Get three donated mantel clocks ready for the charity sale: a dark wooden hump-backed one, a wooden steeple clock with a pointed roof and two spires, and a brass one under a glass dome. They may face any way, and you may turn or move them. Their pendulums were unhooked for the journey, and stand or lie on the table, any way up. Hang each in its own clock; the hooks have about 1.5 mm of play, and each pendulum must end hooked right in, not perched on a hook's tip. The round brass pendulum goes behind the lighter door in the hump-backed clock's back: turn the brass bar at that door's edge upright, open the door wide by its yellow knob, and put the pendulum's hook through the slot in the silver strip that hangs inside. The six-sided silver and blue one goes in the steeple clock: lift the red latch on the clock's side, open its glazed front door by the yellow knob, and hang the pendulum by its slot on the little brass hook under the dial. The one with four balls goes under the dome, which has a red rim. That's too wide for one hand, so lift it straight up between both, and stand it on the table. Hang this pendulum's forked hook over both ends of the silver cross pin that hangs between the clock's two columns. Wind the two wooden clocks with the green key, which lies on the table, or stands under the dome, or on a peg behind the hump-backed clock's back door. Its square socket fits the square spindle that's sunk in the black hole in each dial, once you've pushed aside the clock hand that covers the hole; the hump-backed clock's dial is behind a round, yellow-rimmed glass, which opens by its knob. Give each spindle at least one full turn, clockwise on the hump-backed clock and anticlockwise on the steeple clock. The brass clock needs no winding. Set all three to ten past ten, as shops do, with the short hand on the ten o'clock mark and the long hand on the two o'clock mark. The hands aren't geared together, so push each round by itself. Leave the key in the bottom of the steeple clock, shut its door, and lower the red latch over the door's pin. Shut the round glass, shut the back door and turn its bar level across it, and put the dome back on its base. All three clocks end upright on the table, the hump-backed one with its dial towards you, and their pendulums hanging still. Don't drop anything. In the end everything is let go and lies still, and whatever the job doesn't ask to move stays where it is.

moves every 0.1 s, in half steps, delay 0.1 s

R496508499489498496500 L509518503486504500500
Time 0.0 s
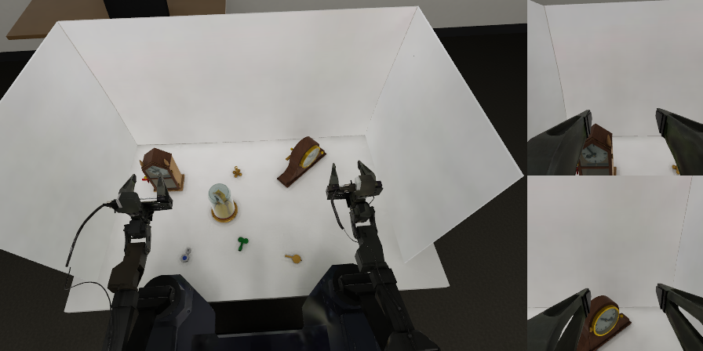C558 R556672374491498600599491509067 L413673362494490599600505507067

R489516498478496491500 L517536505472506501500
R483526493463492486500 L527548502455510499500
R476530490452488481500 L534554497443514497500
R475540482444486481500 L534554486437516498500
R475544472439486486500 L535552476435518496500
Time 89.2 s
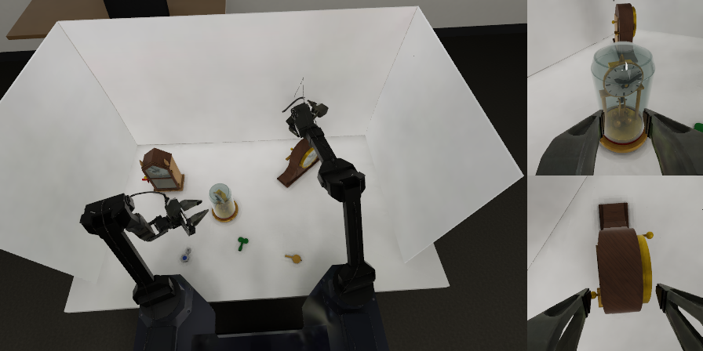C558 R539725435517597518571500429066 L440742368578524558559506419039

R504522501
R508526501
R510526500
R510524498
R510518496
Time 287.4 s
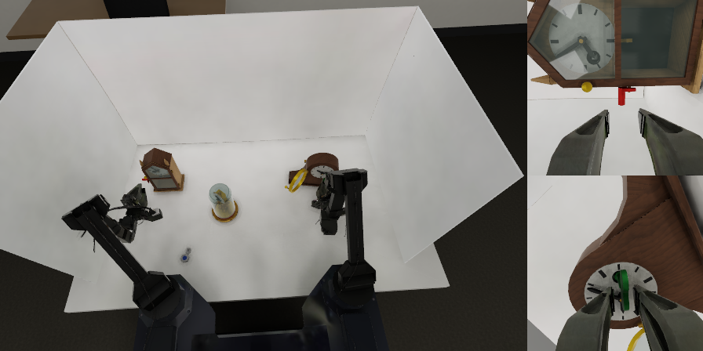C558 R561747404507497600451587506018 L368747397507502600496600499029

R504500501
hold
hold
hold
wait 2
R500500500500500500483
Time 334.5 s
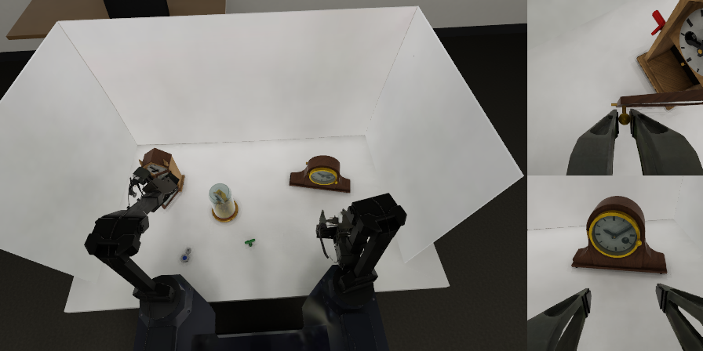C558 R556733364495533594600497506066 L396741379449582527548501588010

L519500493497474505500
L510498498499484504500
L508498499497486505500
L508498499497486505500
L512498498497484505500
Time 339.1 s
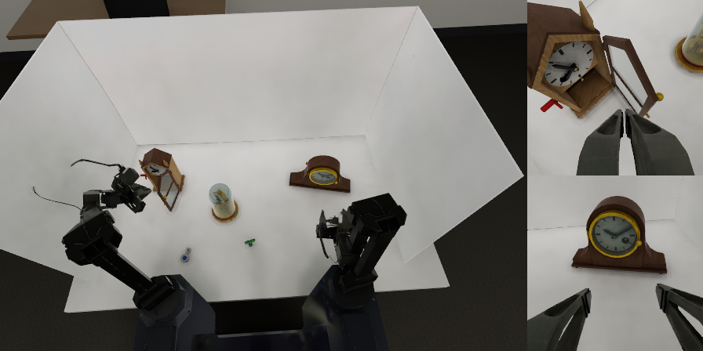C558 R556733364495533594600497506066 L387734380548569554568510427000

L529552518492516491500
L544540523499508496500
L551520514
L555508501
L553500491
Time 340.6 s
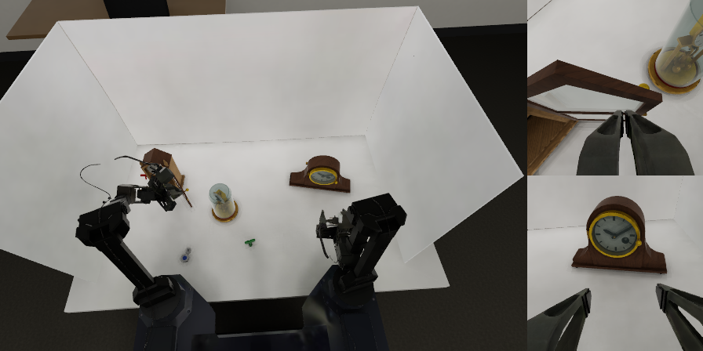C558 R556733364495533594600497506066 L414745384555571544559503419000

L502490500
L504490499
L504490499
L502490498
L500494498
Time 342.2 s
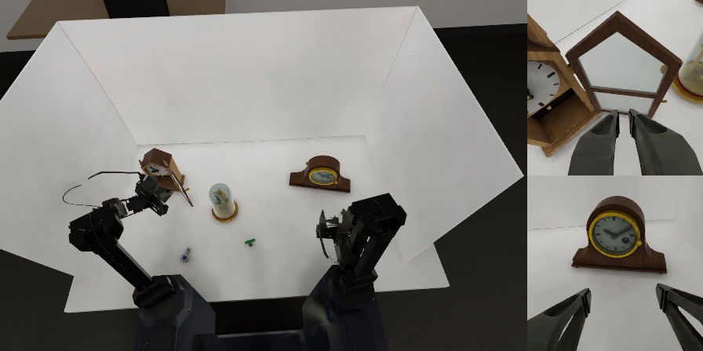C558 R556733364495533594600497506066 L404743385550553568576512436007

L464510530536452474507
L458510531538450474505
L454510530539448476500
L452510528537448478500
L462510526539450477500
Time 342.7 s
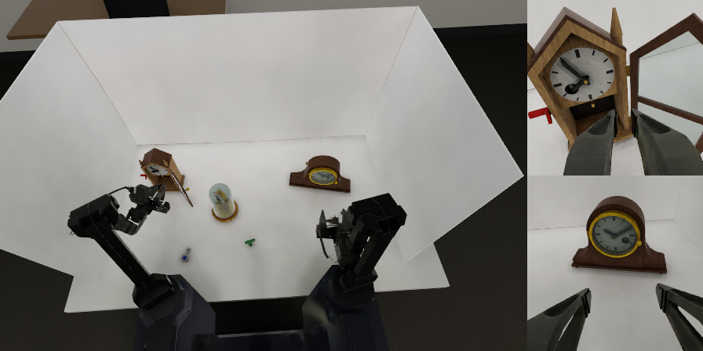C558 R556733364495533594600497506066 L395743393526520594595512472013

L472512527539454476500
L488512516524472484500
L501508506511490494500
L502508502
L504508501
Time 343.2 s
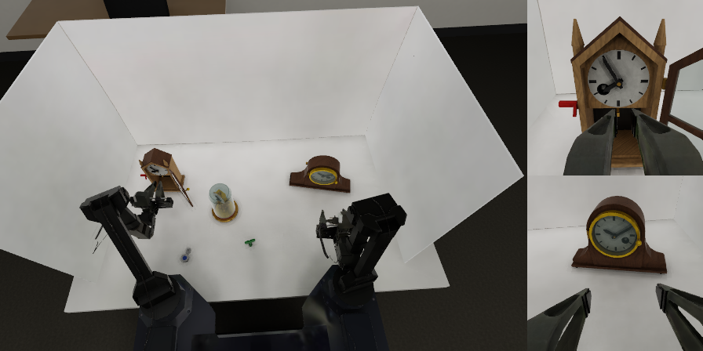C558 R556733364495533594600497506066 L390743398503499600600502497013

L506510501
L506508501
L506508501
L506504501
L504500501
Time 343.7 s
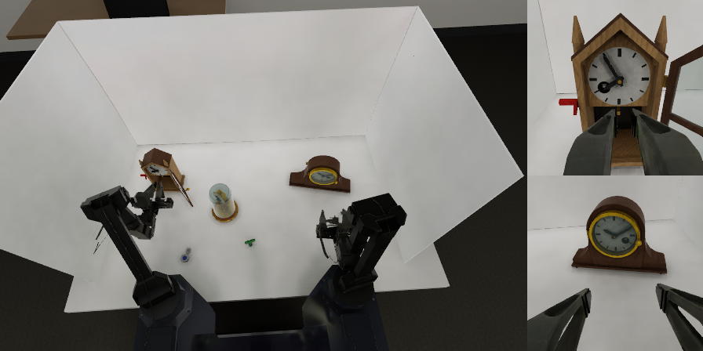C558 R556733364495533594600497506066 L390744398503499600600503497013

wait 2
L497484505499500480500
L487468508498500460500
L482450513498500450500
L478440514500500449500
L474438512500498449500
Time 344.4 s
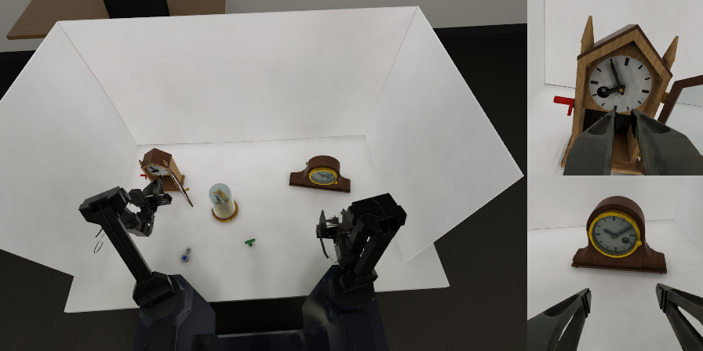C558 R556733364495533594600497506066 L391740399504501600597478496013

L470440513500496449500
L477456522501496469500
L484472527502498488500
L490482528
L494484527
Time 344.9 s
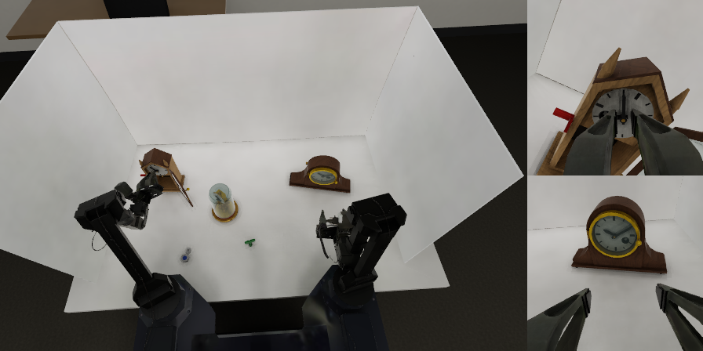C558 R556733364495533594600497506066 L388733403503501600588452498013

L498488525
L500492524
L496494515
L495496509
L496498503
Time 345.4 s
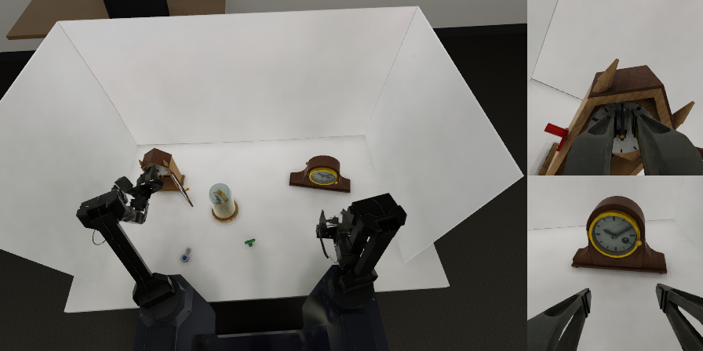C558 R556733364495533594600497506066 L388731407503500600588453497013

L496498503
L496498503
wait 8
L506496499502500522495
L512494498501502544495
L518492499504502560500
L524490498503502568500
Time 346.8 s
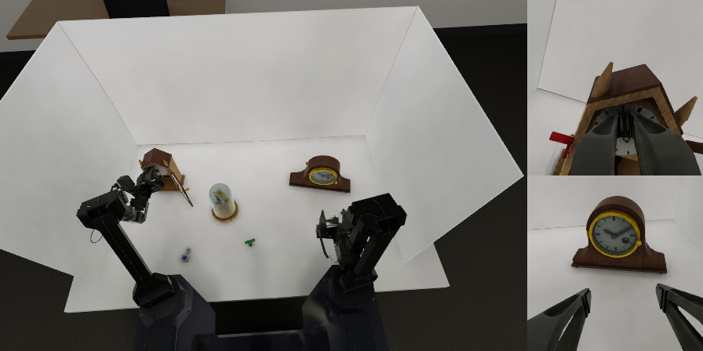C558 R556733364495533594600497506066 L387731408503500600595468498006

L530490497503502570500
L532492497503502570500
L532494497505502570500
L530496497505502570500
L530498497505504570500
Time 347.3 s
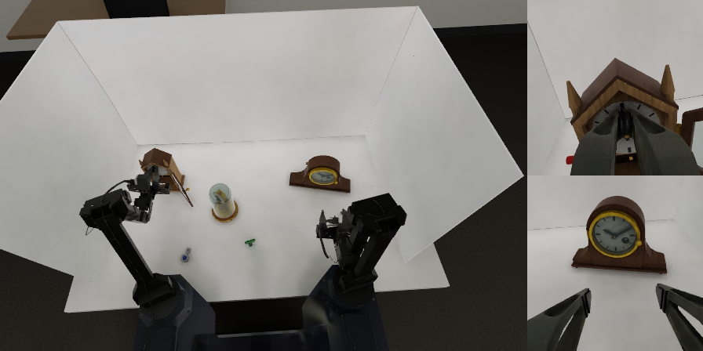C558 R556733364495533594600497506066 L389732408503500600597524497006

L530502497503502568500
L530506495503502568500
L530510497503504568500
L528514496503504568500
L526520496501502567500
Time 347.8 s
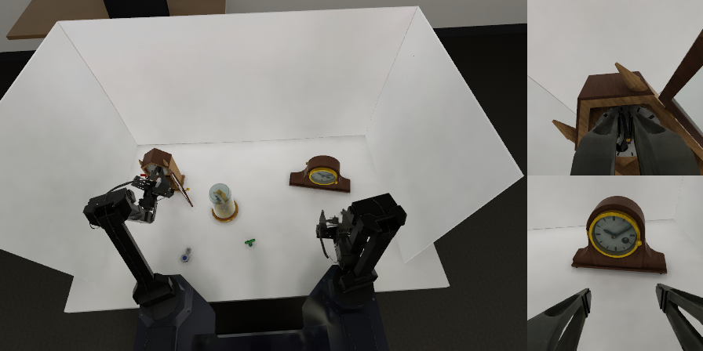C558 R556733364495533594600497506066 L391731408505499600568573498006

L520516497500502540500
L518512497498502514500
L511510494
L511510494
L510508496
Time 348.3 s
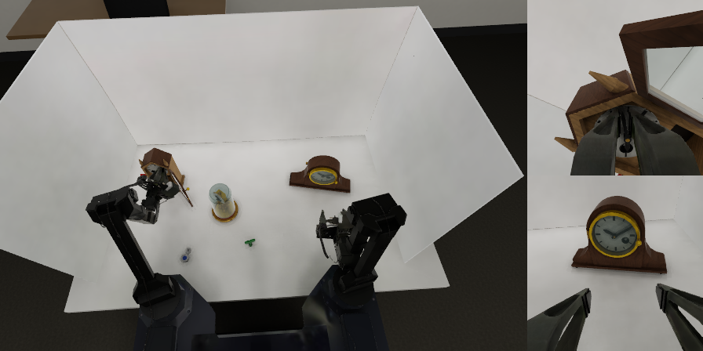C558 R556733364495533594600497506066 L392732408505499600548588498006

L510510496
L510506496
L506504497
L504502499
hold
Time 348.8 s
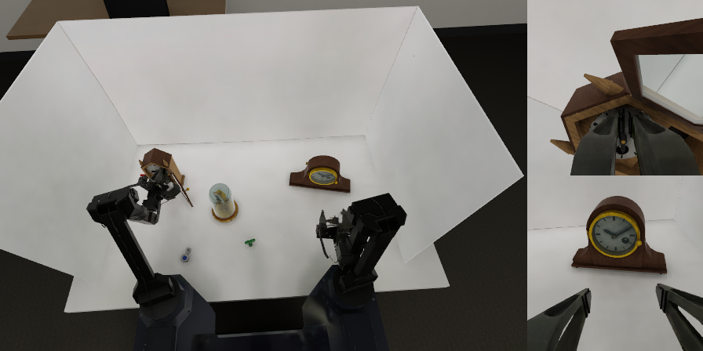C558 R556733364495533594600497506066 L393733408506500600549587497006

hold
hold
hold
L496496499
L496498499
L496496499
L496496501
L496496501
L496498499
L498496500
L498496500
L498496500
hold
hold
hold
L498496500
L498496500
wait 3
L498498500
L498496500
L496498499
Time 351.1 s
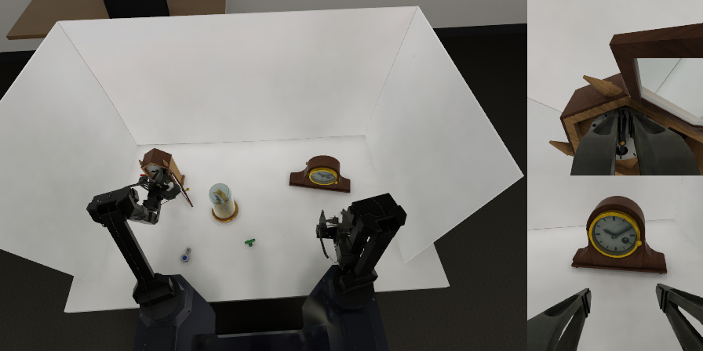C558 R556733364495533594600497506066 L394733408506500600549587497006

hold
hold
hold
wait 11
L500500502500500500507
L502500502500500500507
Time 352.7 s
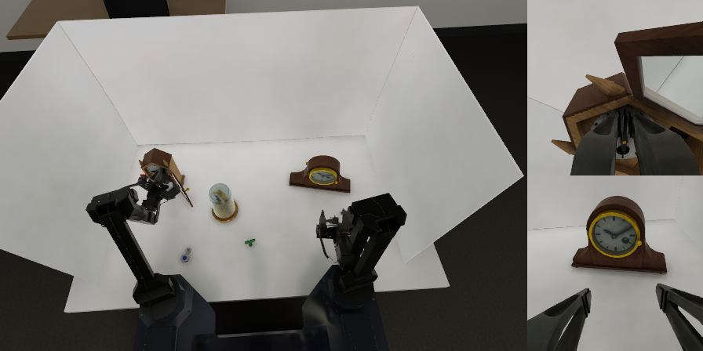C558 R556733364495533594600497506066 L393732408506500600549587497007

hold
hold
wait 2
L501502482
L500500465
L487506460
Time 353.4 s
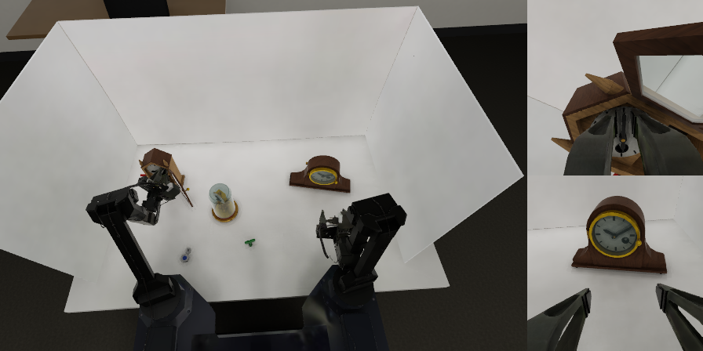C558 R556733364495533594600497506066 L394733406506500600549587497012

L471512460
L459522470500496502500
L458530478
L465534483
L476526490
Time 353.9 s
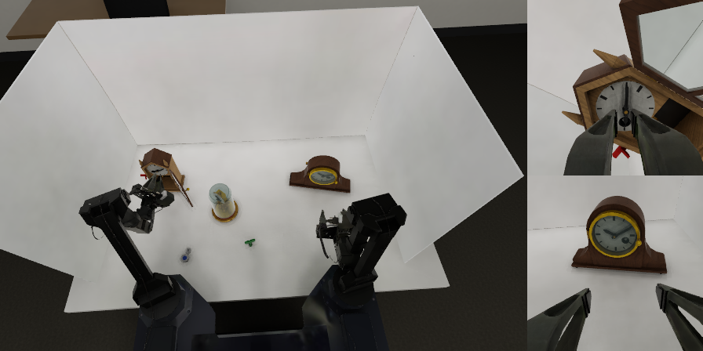C558 R556733364495533594600497506066 L388735400505499600549587498012

L479522493498498500500
L481520495
L479520495
L479520495
L481518495498496500500
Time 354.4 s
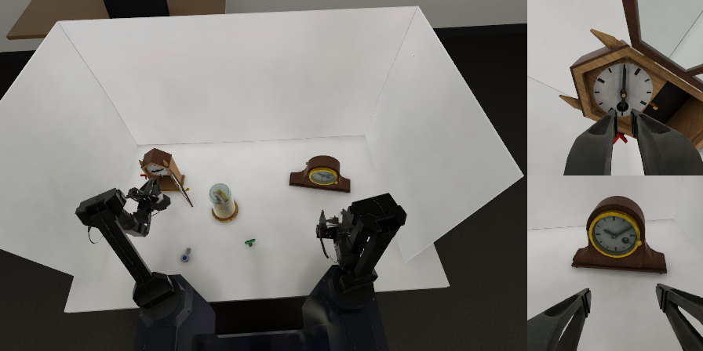C558 R556733363495533594600497506066 L384737398504500600549587498012

L481520495
L483518497
L485516496
L489512498
L494512499
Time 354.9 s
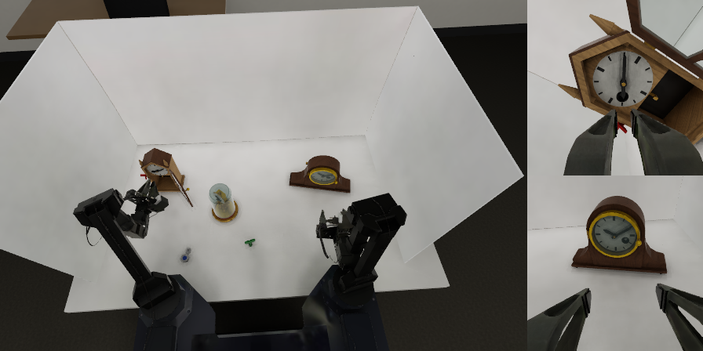C558 R556733363495533594600497506066 L381739397503500600549587498012

L494510499
L496510499
L494510501
L496506501
L498504500
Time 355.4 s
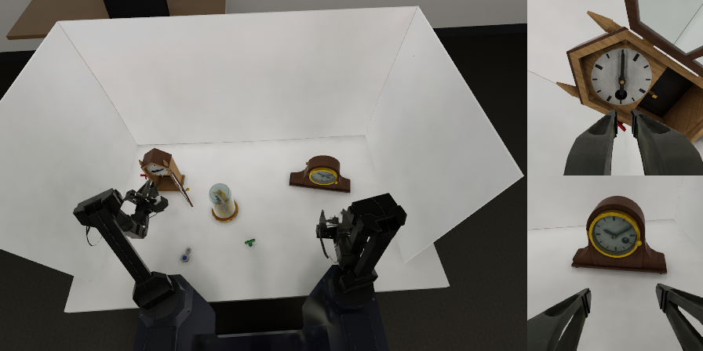C558 R556733363495533594600497506066 L381740397503500600549587498012

hold
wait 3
L503496518
L507496531502502500500
L513498530
L517498528
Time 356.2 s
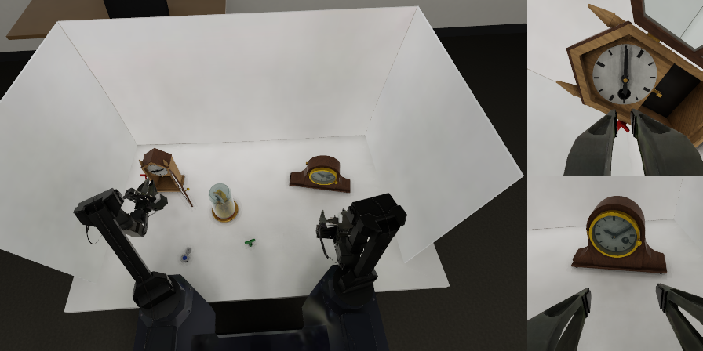C558 R556733363495533594600497506066 L380740400502500600548588499012

L512502526
L510502525
L511502520
L509502521
L511502518
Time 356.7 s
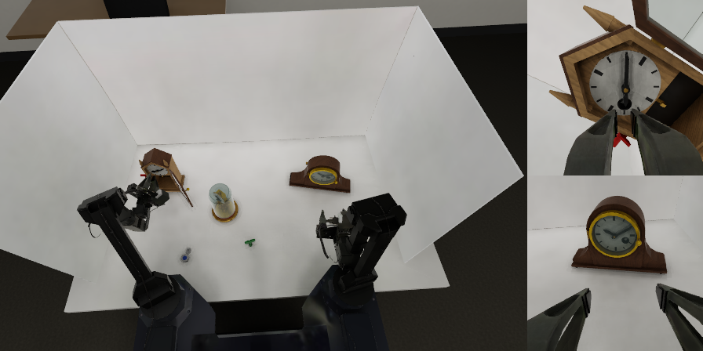C558 R556733363495533594600497506066 L380739404503500600548588499012

L509500519
L511500518
L510500515
L512500510
L509500507
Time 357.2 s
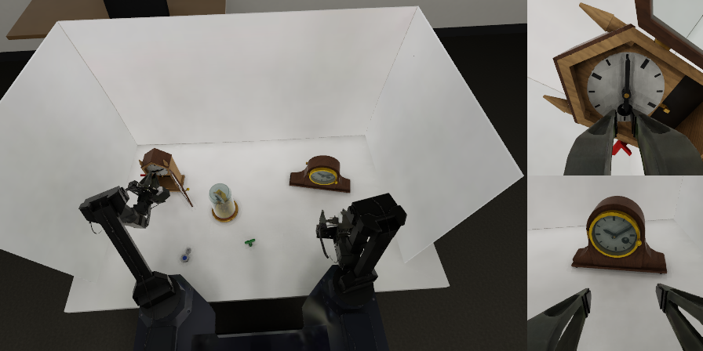C558 R556733363495533594600497506066 L381740407503500600548588499012

L509500505
L509502505
L509502503
L504500501
hold
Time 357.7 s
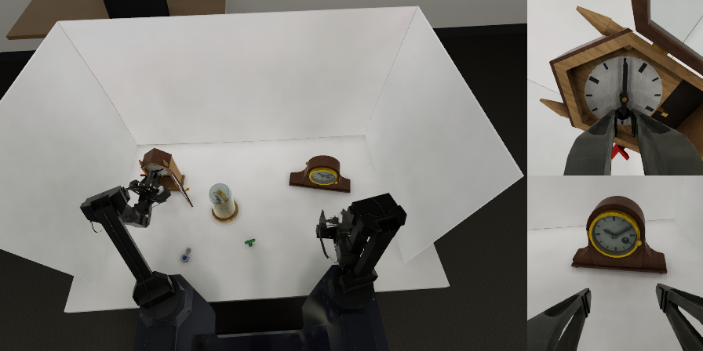C558 R556733363495533594600497506066 L382740408503500600549587498012

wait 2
L500494502500500522500
L498490502501500542500
L498486502502502561500
L496478503505502566500
L496474503505500568500
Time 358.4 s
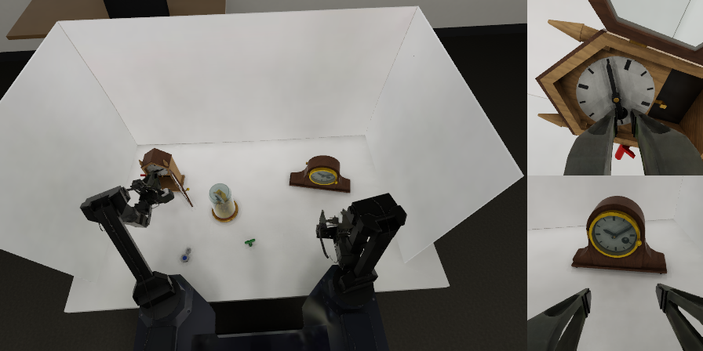C558 R556733363495533594600497506066 L381740408504502600524597497012

L496474503505500568500
L496474503505500568500
L498474500505500570500
L500472500505500570500
L502472500505500568500
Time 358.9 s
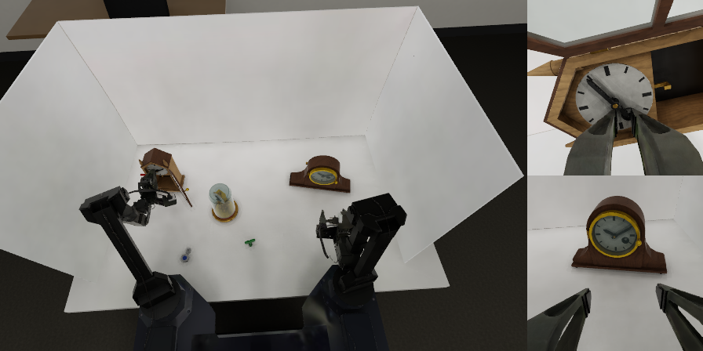C558 R556733363495533594600497506066 L381736408504503600471596498012

L504478499503500544500
L504482497503500520500
L502488498
L502488498
L502486498
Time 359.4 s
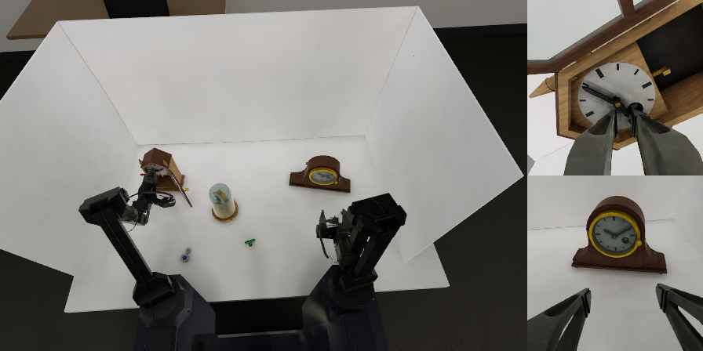C558 R556733363495533594600497506066 L381733409504503600449586499012

L504488499
L502490498
L502496500
hold
hold
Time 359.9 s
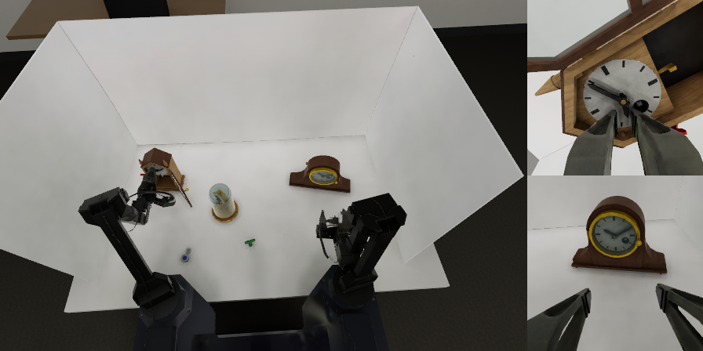C558 R556733363495533594600497506066 L381732408503502600448586500012

hold
hold
hold
hold
L500502498500500500495
L500502498498500500495
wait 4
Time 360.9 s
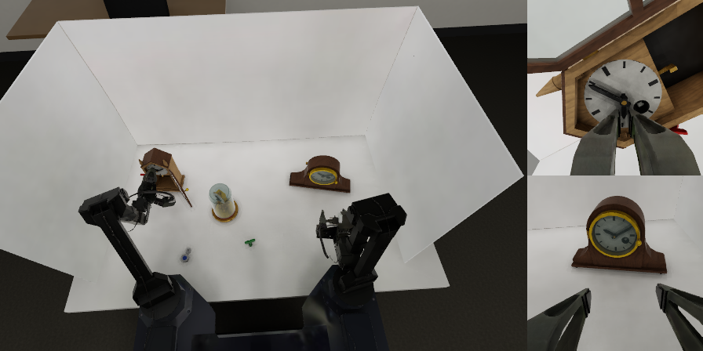C558 R556733363495533594600497506066 L381732408504502600448585500006

L500502500500500498506
L500500500500500500506
hold
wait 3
L500500488
L498500474
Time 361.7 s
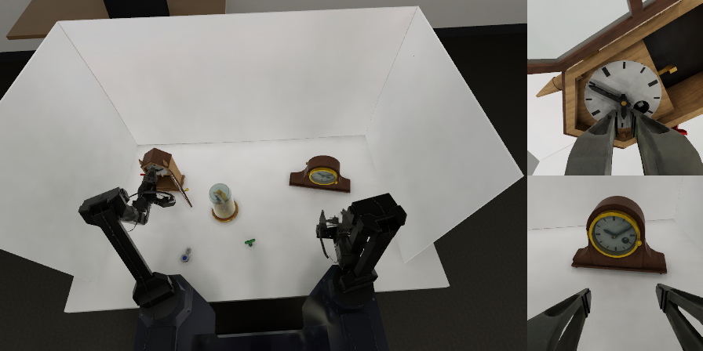C558 R556733363495533594600497506066 L381732408504502600448585500011

L497498466
L490498465
L487498472
L488496478
L487496480
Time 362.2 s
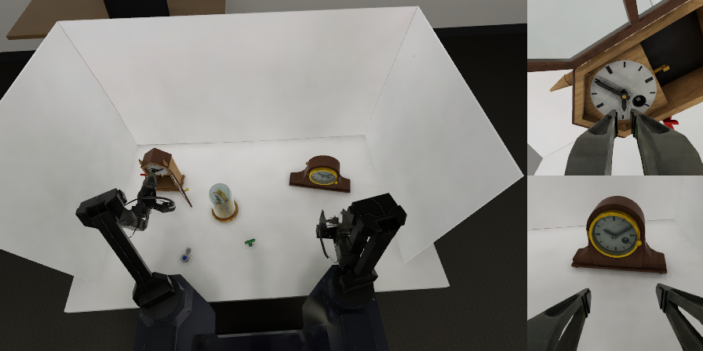C558 R556733363495533594600497506066 L382732403505503600448585501011

L485496480500500500500
L485496480
L483494481
L487496484
L490498489
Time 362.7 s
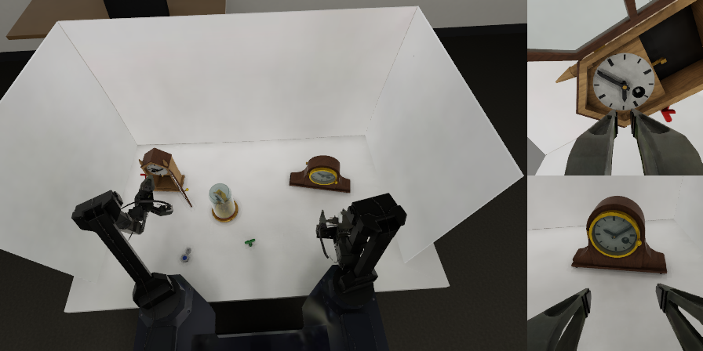C558 R556733363495533594600497506066 L381730399506502600448585501011

L491500493
L491502495
L491502495
L491502495
L491502497
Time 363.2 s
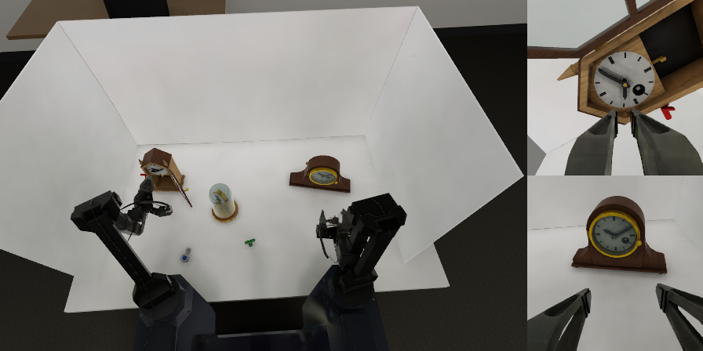C558 R556733363495533594600497506066 L381730398506502600448585501011

L496502499
hold
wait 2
L502492477497500496500
L507484454495500495500
L524458447488496490500
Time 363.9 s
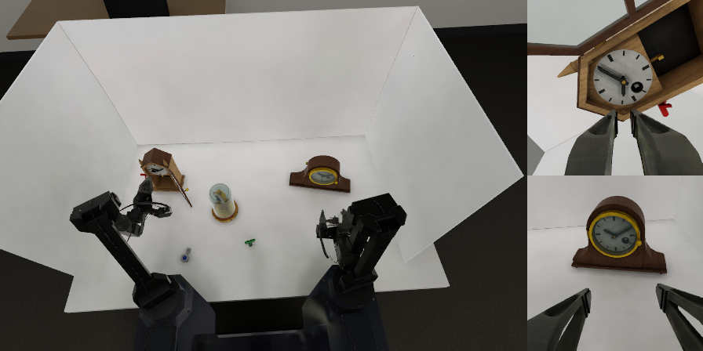C558 R556733363495533594600497506066 L381730396505503600449586500011

L537440451483492484500
L549440452480488479500
L556452448478488475500
L555474440474482468500
L552488433472478462500
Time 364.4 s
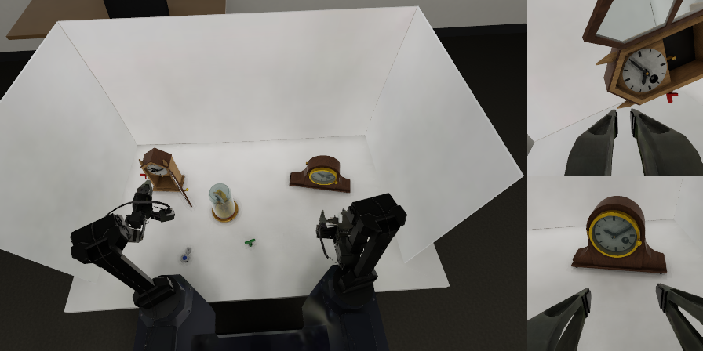C558 R556733363495533594600497506066 L387718384497515599463592485011

L554512432466474453505
L552530435465474445505
L562548443462476441505
L565556451460480440500
L582560458456486440500
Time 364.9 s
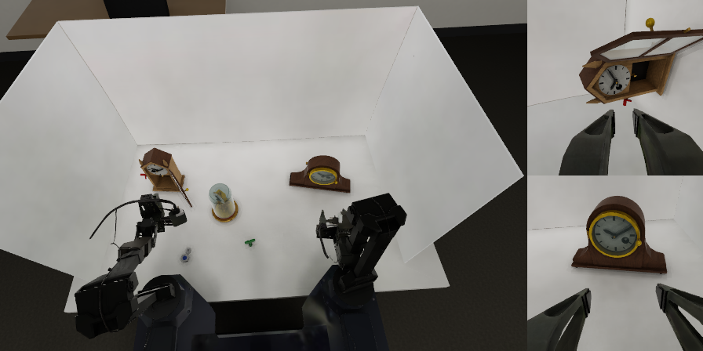C558 R556733363495533594600497506066 L399722369490541591506591459017

L589560463452488443500
L608556468449494446505
L621550472447498448505
L633542472442502455505
L641540469439506461500
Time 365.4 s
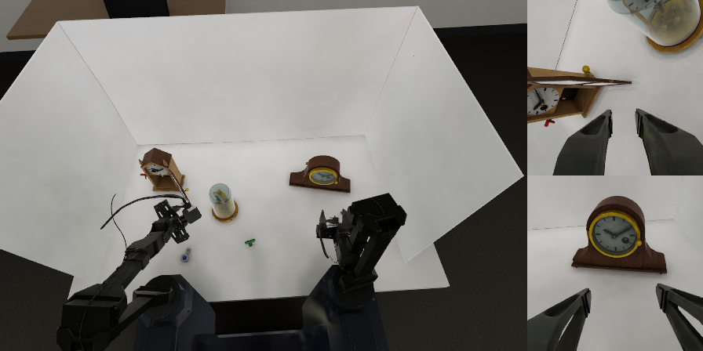C558 R556733363495533594600497506066 L421736359507572569545560433023

L644536462439514475500
L645534458438516482500
L644532452440520494500
L642534449441520501500
L637540447448524517500
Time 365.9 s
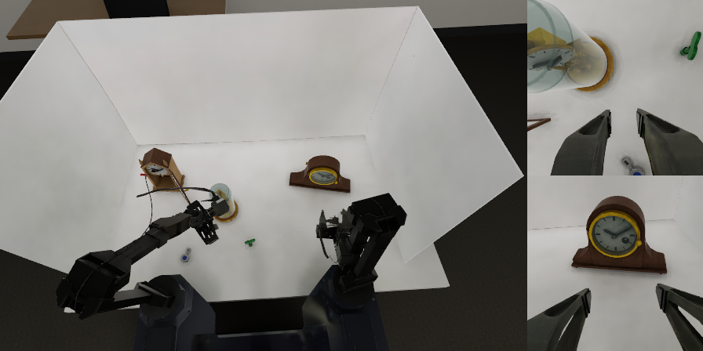C558 R556733363495533594600497506066 L450743349525592530546516413025

L631548446454528530500
L614552455468530540500
L596554466480530542500
L560536482492522528500
L532516495498514512500
